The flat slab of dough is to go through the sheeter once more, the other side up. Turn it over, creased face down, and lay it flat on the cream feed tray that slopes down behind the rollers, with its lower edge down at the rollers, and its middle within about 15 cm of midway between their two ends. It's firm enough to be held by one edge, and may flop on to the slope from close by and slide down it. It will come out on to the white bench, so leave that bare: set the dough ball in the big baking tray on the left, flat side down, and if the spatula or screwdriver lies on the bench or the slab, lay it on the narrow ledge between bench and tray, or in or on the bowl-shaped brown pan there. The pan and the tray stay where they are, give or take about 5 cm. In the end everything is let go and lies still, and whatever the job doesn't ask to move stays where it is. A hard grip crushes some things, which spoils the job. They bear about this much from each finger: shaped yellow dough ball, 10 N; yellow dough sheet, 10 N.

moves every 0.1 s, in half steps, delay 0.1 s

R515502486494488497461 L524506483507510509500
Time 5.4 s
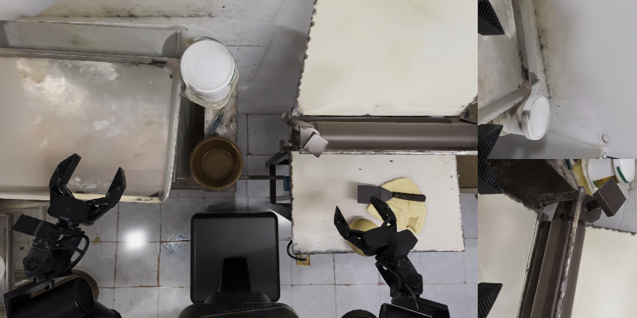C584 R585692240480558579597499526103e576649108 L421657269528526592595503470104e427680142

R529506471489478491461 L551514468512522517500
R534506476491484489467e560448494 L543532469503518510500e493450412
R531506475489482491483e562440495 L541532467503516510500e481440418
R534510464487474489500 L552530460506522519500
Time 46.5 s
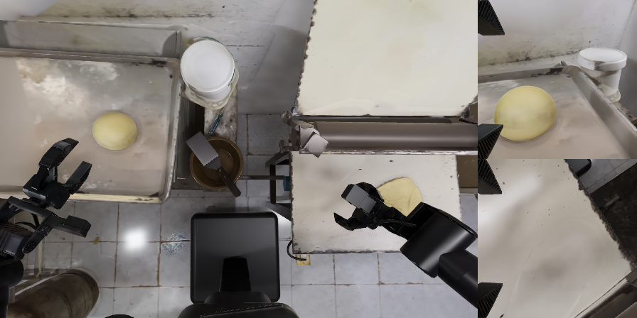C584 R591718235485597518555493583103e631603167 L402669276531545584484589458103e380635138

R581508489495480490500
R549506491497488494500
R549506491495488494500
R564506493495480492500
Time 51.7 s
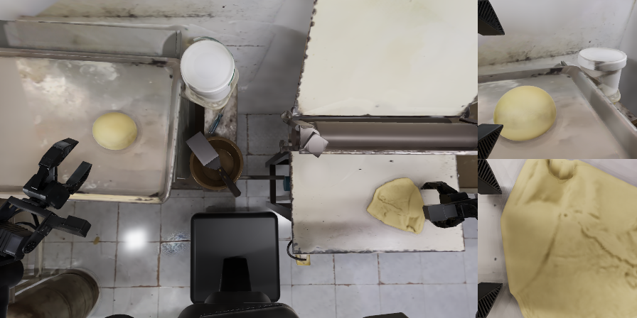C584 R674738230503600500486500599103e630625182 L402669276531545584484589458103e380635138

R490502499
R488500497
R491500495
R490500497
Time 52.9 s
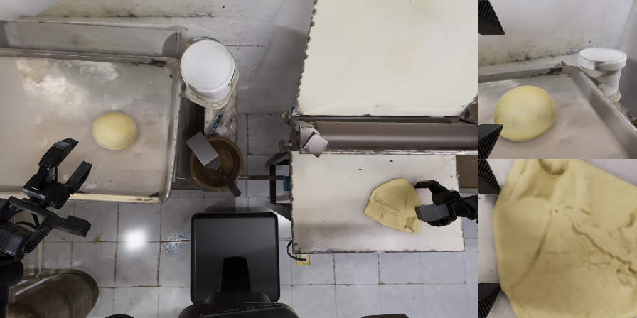C584 R668738231503600501480500598103e631622179 L402669276531545584484589458103e380635138

R484502504500494500500
R486500500500494502500
R486500500500494502500
R484500502
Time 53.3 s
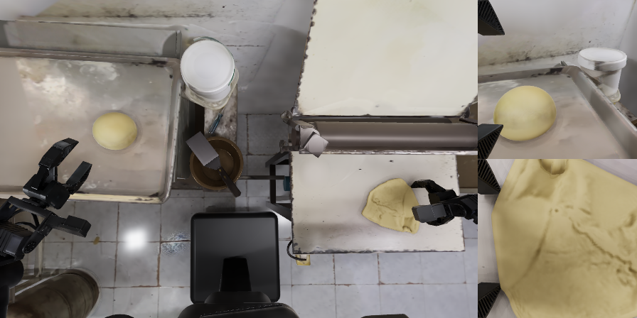C584 R665738232503600502476499597103e631621179 L402669276531545584484589458103e380635138

R484500502498494500500
R484502500498494500500
R484500502500494500500
R486500501
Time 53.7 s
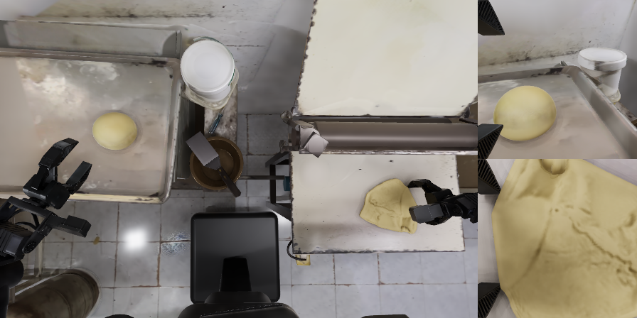C584 R663738233504600501473500596103e631620179 L402669276531545584484589458103e380635138

R486500500500494502500
R486502498500494502500
R484502500500494500500
R486500500
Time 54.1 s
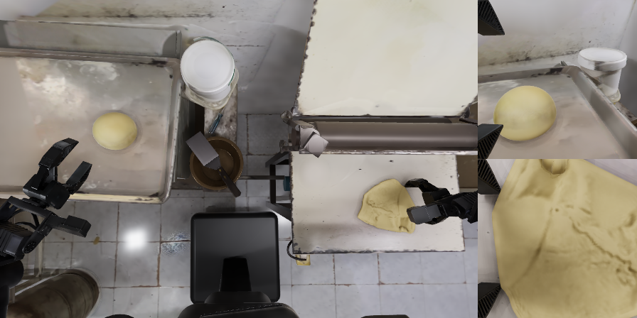C584 R661738233504600502470499595103e631620178 L402669276531545584484589458103e380635138

R484502498498494502500
R484502498498494502500
R484502500500494500500
R484500500
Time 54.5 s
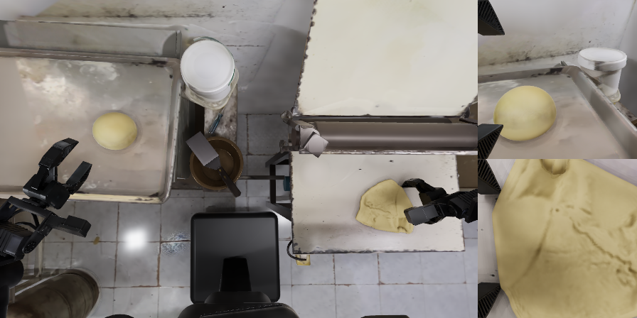C584 R658738234503600502466500594103e632619178 L402669276531545584484589458103e380635138

R486500498500496502500
R486502498498494502500
R484502498498494500500
R482502500500494500500
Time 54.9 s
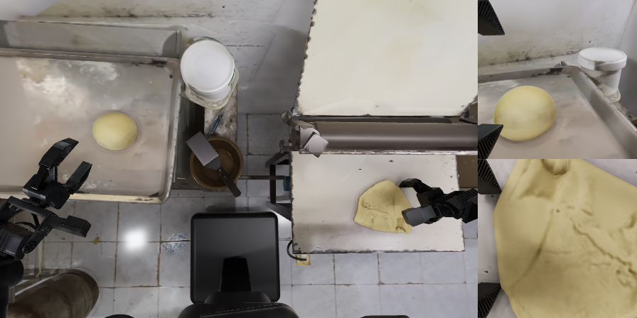C584 R656738234503600501463500593103e632618178 L402669276531545584484589458103e380635138

R482500498500494502500
R485500496500494502500
R485502496
R485502496498494500500
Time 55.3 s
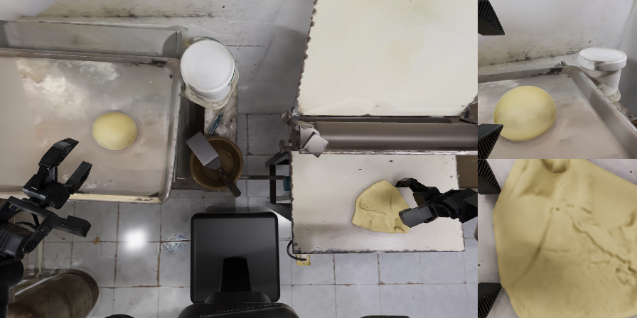C584 R653738234503600502460499592103e632617177 L402669276531545584484589458103e380635138

R485502496498494500500
R483502496498494500500
R484500498
R484500498500496502500
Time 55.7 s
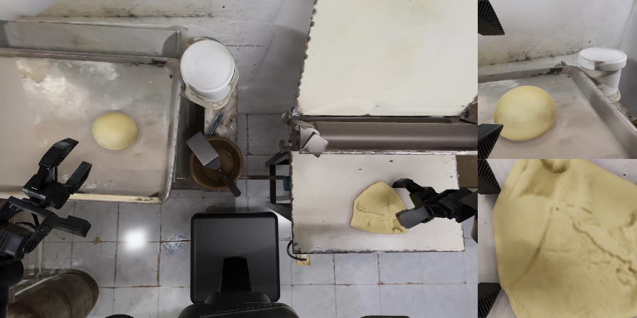C584 R651738234503600501456500590103e632617177 L402669276531545584484589458103e380635138

R484500498500494502500
R485500496500494500500
R485500496500494500500
R485502496498494502500
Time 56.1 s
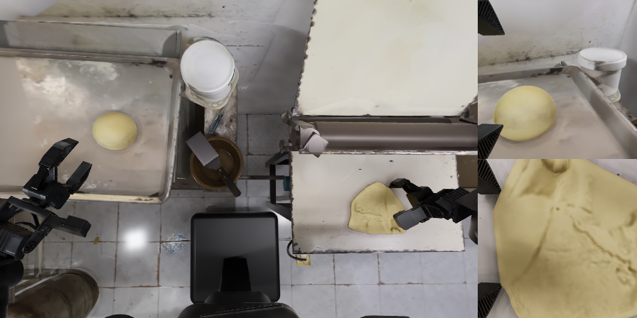C584 R648738234503600502453499588103e632616177 L402669276531545584484589458103e380635138

R485502494
R483502496500496500500
R484502498500494500500
R483502494500494502500
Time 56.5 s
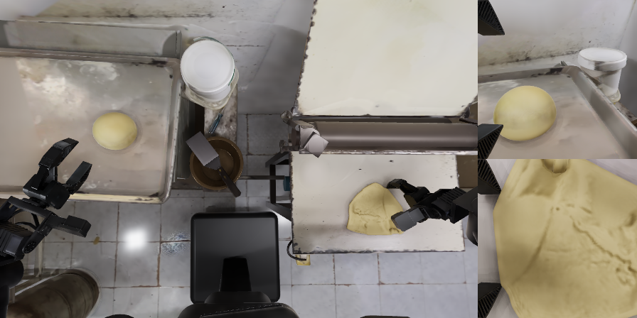C584 R646738234503600502450500587103e632615176 L402669276531545584484589458103e380635138

R483502494500494502500
R483502494498494500500
R485502494
R485500494498494500500
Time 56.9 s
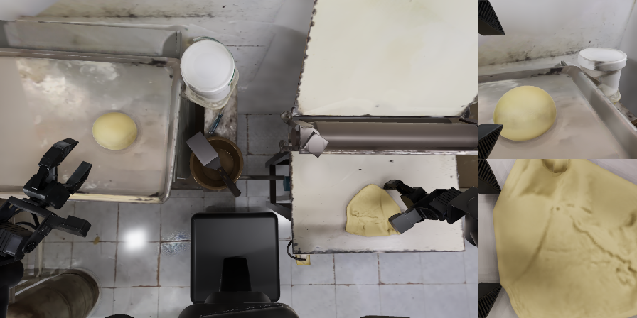C584 R644738234503600502447500585103e632615176 L402669276531545584484589458103e380635138

R485500496500494502500
R483500496500494502500
R485502494
R485502494498494500500
